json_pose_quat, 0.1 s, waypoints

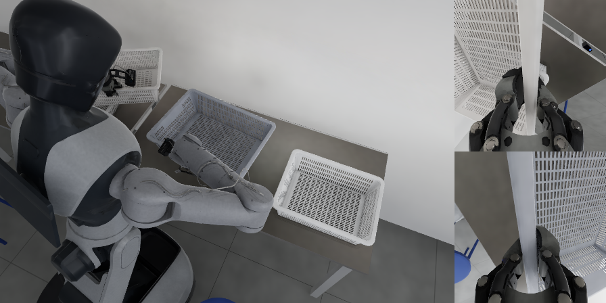R 318 -87 143, 33 27 -90, 93 5 36, 6. L 349 365 243, 31 16 -94, -71 -61 -35, 6. Camera -165 -615 1215, 46 34 -82, 59 -81 0
{"right": {"position": [0.318, -0.087, 0.143], "rotation": [0.032, 0.654, 0.724, 0.216], "gripper": 0.006}, "left": {"position": [0.349, 0.365, 0.243], "rotation": [0.143, -0.891, 0.417, -0.109], "gripper": 0.006}}

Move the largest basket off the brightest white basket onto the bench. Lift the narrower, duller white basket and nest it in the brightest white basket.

{"right": {"position": [0.318, -0.087, 0.142], "rotation": [0.030, 0.654, 0.724, 0.215], "gripper": 0.000}, "left": {"position": [0.349, 0.366, 0.244], "rotation": [0.141, -0.888, 0.423, -0.111], "gripper": 0.000}}
